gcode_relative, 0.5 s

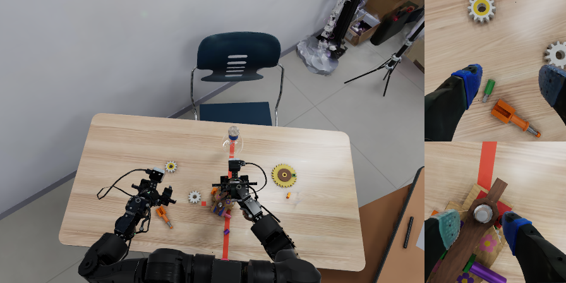R 375 -9 89, 50 6 -87, 13 -99 1, 36. L 307 253 154, 62 -18 -77, -28 -96 1, 49. Camera -28 50 1249, 44 3 -90, 9 -100 1

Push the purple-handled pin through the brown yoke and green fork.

T1 G91 G1 X-0.4 Y-0.3 Z-8.0 A0.1 B0.0 C0.4 S0.0
T2 G91 G1 X0.0 Y0.0 Z0.0 A0.0 B0.0 C0.0 S50.1
